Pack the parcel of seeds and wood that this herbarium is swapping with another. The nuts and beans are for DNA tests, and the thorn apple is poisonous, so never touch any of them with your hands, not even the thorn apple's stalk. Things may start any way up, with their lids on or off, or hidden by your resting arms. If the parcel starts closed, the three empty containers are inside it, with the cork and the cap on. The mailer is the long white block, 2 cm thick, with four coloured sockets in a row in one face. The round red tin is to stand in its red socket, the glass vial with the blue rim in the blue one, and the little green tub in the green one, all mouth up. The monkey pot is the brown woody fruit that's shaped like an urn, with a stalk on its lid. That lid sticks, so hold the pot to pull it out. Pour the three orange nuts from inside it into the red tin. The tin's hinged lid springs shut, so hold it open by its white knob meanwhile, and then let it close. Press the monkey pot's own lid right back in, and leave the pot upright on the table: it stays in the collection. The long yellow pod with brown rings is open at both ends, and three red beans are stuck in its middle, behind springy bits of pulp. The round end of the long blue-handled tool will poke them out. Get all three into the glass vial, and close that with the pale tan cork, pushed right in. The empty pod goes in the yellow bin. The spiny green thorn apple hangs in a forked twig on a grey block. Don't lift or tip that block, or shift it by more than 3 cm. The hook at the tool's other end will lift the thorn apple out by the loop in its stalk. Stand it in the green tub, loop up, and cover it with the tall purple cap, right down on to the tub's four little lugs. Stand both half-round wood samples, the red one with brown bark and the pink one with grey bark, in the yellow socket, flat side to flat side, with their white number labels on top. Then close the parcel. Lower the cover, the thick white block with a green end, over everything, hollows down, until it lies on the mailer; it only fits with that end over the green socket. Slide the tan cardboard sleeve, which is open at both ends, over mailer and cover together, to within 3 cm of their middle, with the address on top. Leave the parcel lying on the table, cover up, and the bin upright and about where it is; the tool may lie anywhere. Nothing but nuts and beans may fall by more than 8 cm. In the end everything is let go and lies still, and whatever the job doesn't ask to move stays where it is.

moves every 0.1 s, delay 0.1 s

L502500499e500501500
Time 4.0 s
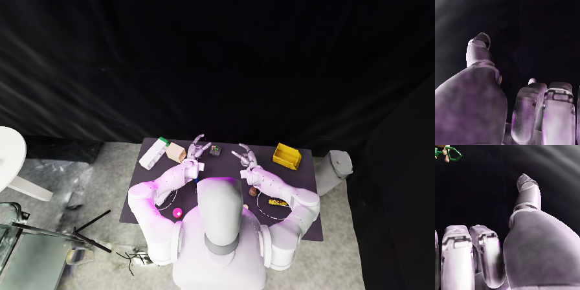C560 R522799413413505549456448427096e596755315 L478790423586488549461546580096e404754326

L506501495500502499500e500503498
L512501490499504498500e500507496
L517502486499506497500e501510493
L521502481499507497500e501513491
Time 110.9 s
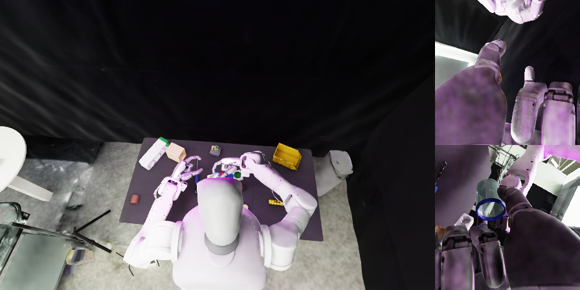C560 R493792368440556442552471419037e591759317 L469776378598508520482486597050e403780270

R520512510525491478490e507480507
R521508512525491479490e507480505
R522505515524492481490e507481504
R522502516521493483490e506483503
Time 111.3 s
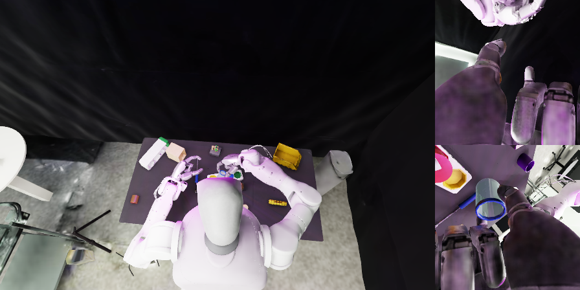C560 R501797372471589464556486418037e594751320 L469776378598508520482486597050e403780270

R521499517519493484490e505484503
R518497516517494486490e504486502
R516496514515495488490e504488501
R513496511512496490490e504490500
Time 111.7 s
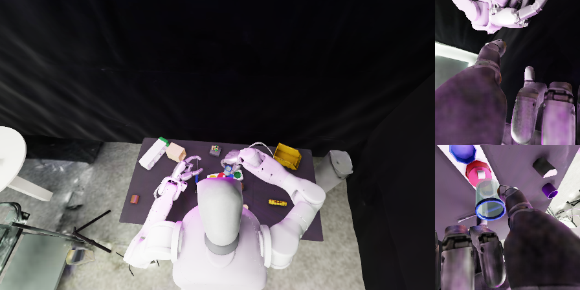C560 R510797379494599489561495421037e596744321 L469776378598508520482486597050e403780270

R509496508509497493490e503493500
R505497505505499496490e502496500
R502499502e501498500
hold
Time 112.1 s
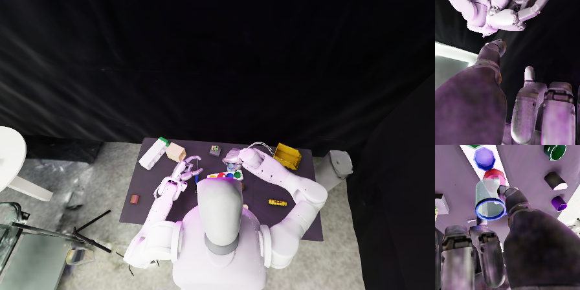C560 R513796382503600500564498423037e597742321 L469776378598508520482486597050e403780270

hold
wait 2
R501525503e496511499
R501574503e488532497
R500585496e486536495
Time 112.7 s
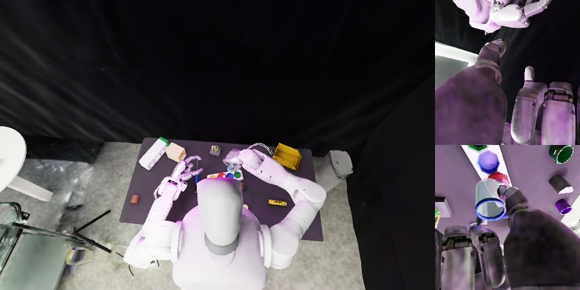C560 R513804384503600501563499423037e596744321 L469776378598508520482486597050e403780270

R499544493e493518497
R499508498
hold
hold
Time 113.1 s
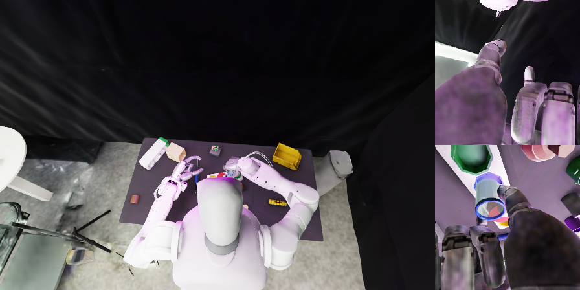C560 R513821382503600500564498423037e593752320 L469776378598508520482486597050e403780270

hold
R500501500
R500503499
R500504499
R500504499501500501490
R500504499
R501504499
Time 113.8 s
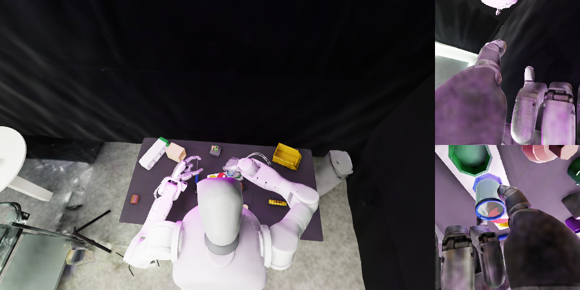C560 R513822382502600501564499423036e593753319 L469776378598508520482486597050e403780270

R500503499
R500504500
R500504500
R500504500
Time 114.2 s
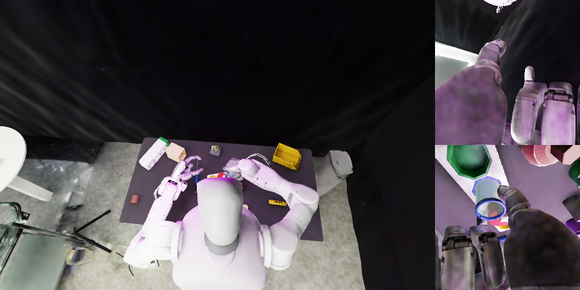C560 R513824382502600501563500423036e593753319 L469776378598508520482486597050e403780270

R500504500
R500504500
R500504500
R500504500
